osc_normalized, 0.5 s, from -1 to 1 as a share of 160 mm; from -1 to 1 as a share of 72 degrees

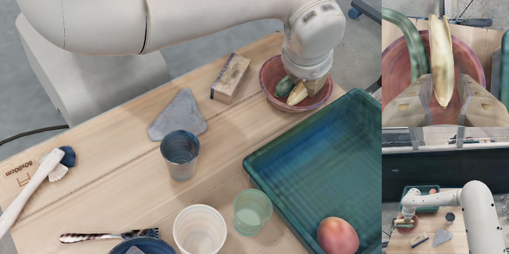R 519 276 68, -3 38 -93, 100 9 0, 48. Camera 813 -235 707, -45 31 -84, 56 83 0

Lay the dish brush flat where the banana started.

[-0.046, -0.425, 0.411, -0.015, -0.007, 0.024, 0.39]
